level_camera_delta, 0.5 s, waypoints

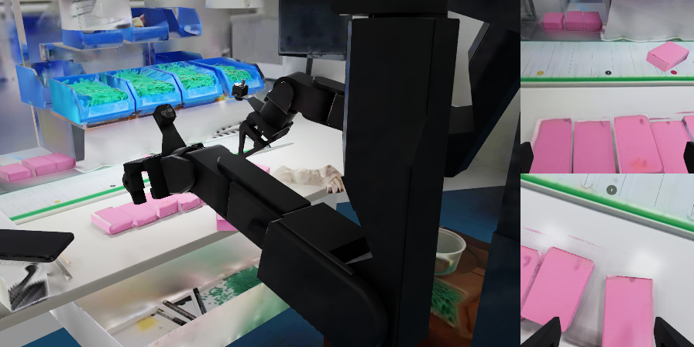R -16 353 1038, -48 83 28, 49 -1 87, 62. L -179 325 815, -61 35 71, 75 -2 66, 99. Camera 405, 0 37 93, 100 -1 0

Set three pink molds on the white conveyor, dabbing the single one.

R524502502498505499501 L500502500
